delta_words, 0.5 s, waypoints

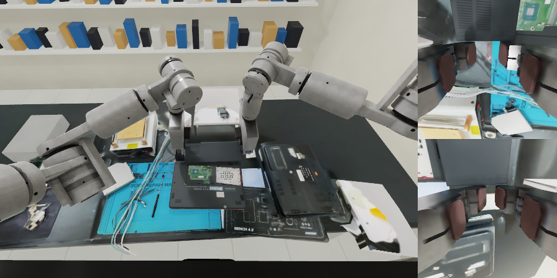R 160 716 549, 10 95 29, -2 -29 96, 26. L -121 718 514, -6 99 11, 1 12 -99, 49. Base. Camera 786, 0 77 64, 100 0 0

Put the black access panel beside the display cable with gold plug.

R left 2 down 17 away 51 tipaway 4 ccw 1 close 1 L left 1 down 23 away 44 tipaway 3 ccw 2 close 1 B500500500
